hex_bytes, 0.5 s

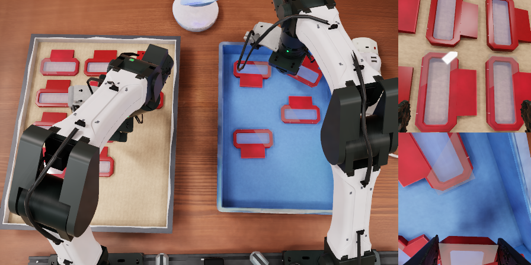R 202 817 431, 11 99 10, 45 -14 88, 45. L -223 787 292, -64 76 10, 1 -13 99, 84. Camera 888, -1 95 30, 100 1 0

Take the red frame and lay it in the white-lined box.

854725793736952C66A8C76D81A75F625678785000
